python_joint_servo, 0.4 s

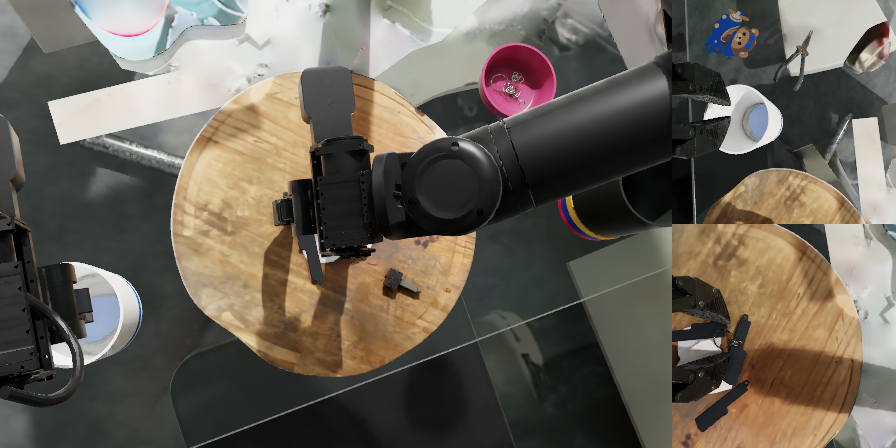R joints -53 -17 108 -91 -135 -15 -65, 287 13 38, 10 -2 -99, -21 -98 0, 36. L joints -27 74 -52 -123 135 48 75, 252 294 197, 1 10 -100, -11 -99 -10, 13. Camera 203 141 867, 7 -18 -98, -32 -94 15
right.servo_j([-0.932, -0.290, 1.892, -1.580, -2.363, -0.253, -1.139])
right.gripper.move(0.036)
left.servo_j([-0.469, 1.283, -0.901, -2.143, 2.351, 0.830, 1.304])
left.gripper.move(0.013)

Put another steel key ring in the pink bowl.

right.servo_j([-0.905, -0.294, 1.862, -1.568, -2.334, -0.227, -1.152])
right.gripper.move(0.013)
left.gripper.move(0.014)
